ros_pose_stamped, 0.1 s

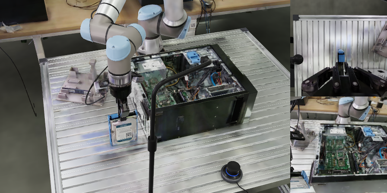R 587 -277 150, 0 0 -100, -100 -1 0, 26. Camera 1456 -438 1030, -72 21 -67, 27 96 1
pose: {position: {x: 0.5869, y: -0.2770, z: 0.1503}, orientation: {x: -0.711, y: 0.703, z: -0.001, w: 0.000}}
gripper: {position: 0.0263}

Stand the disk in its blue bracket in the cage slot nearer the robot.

pose: {position: {x: 0.5874, y: -0.2763, z: 0.1554}, orientation: {x: -0.711, y: 0.703, z: -0.001, w: 0.000}}
gripper: {position: 0.0001}
